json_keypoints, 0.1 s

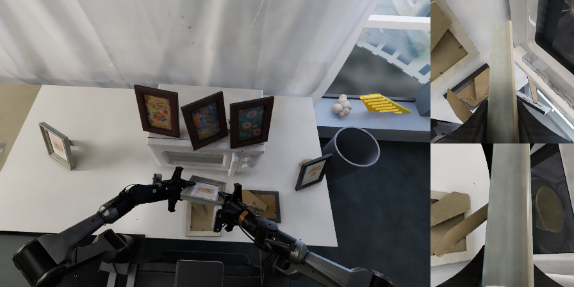R 177 -61 199, 55 56 -62, 79 -11 60, 21. L 214 53 171, 35 -68 -64, 79 -15 59, 20. Camera 4 -38 992, 43 1 -90, 7 -100 2
{"right": {"points": [110.9, -127.8, 273.7, 160.4, -58.2, 187.0, 192.8, -62.9, 211.4]}, "left": {"points": [172.0, 135.1, 247.7, 230.4, 50.3, 182.8, 198.6, 56.3, 158.9]}}

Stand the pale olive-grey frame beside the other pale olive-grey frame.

{"right": {"points": [110.3, -126.8, 274.6, 148.0, -54.7, 179.2, 205.4, -64.1, 222.2]}, "left": {"points": [171.5, 134.9, 246.2, 221.0, 51.5, 174.8, 205.1, 54.5, 163.1]}}
